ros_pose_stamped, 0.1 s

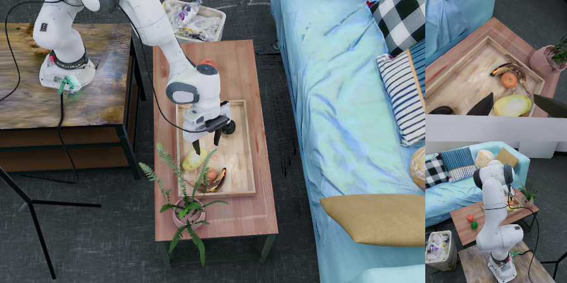R 523 -362 121, 1 -41 -91, -76 -60 26, 79. Camera 529 -1137 1685, 1 46 -89, 100 -1 0
pose: {position: {x: 0.5226, y: -0.3622, z: 0.1206}, orientation: {x: 0.889, y: -0.407, z: 0.089, w: 0.189}}
gripper: {position: 0.0792}

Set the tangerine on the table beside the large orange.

pose: {position: {x: 0.5273, y: -0.3854, z: 0.1022}, orientation: {x: 0.886, y: -0.415, z: 0.096, w: 0.181}}
gripper: {position: 0.0798}
